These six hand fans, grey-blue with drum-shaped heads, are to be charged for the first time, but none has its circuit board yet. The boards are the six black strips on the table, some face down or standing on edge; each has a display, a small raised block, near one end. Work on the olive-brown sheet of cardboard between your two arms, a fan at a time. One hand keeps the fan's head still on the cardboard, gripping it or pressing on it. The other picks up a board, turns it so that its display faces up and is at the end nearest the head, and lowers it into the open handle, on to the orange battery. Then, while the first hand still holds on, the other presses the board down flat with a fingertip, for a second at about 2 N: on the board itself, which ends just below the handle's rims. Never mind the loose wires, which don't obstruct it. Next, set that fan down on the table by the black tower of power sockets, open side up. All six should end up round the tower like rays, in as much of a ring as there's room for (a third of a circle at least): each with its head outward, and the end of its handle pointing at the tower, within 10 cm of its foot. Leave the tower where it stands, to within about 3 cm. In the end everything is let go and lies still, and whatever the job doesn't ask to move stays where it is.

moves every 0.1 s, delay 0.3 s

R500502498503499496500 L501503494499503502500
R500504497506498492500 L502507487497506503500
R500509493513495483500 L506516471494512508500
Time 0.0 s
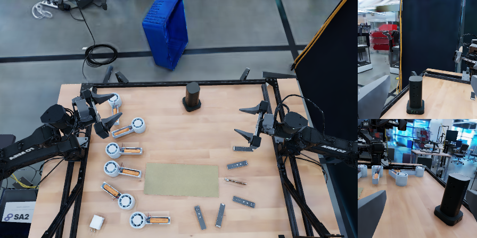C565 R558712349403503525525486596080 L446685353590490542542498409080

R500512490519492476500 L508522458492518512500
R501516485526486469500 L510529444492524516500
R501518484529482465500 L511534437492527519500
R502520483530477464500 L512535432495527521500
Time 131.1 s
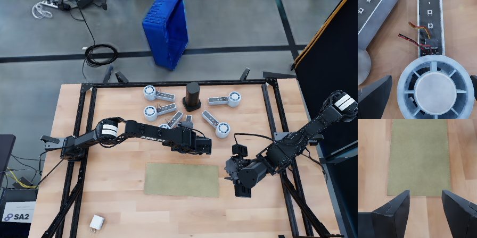C565 R546730300443582499502503600031 L507752344507587548599500485077

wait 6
L500489500
L499480500
L498472500
L497469500
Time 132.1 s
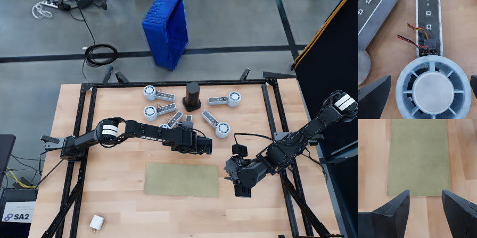C565 R546730300443582499502503600031 L508751344507587548599500485078

L488475499
L479482497
L473487497
L473485496
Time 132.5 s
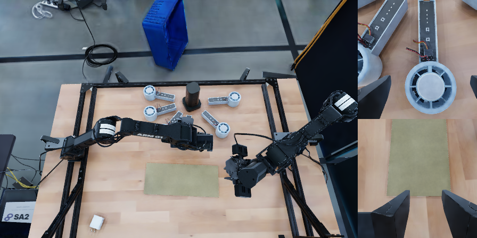C565 R546730300443582499502503600031 L507740344507587548599500485078

L480490498
L489495499
L495499500
hold
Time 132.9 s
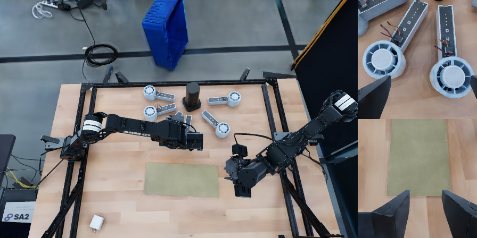C565 R546730300443582499502503600031 L497733343507587548599500485078

hold
hold
hold
hold
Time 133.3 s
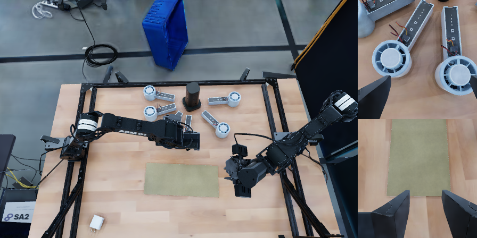C565 R546730300443582499502503600031 L495732342507587548599500485078

hold
hold
hold
hold
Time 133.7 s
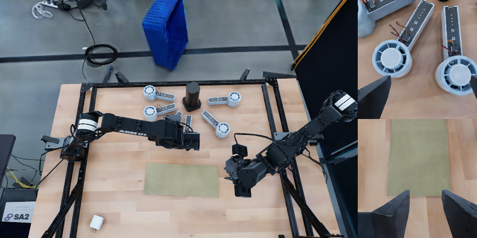C565 R546730300443582499502503600031 L495732342507587548599500485078

hold
hold
hold
hold
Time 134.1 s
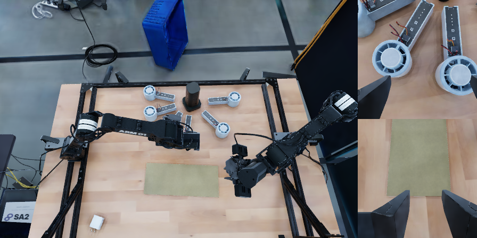C565 R546730300443582499502503600031 L495732342507587548599500485078

hold
hold
hold
hold
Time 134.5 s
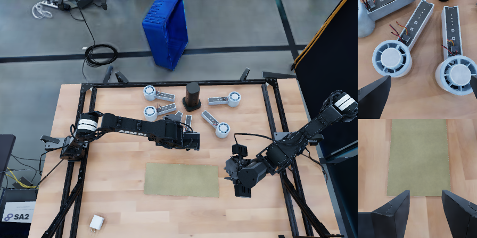C565 R546730300443582499502503600031 L495732342507587548599500485078

done
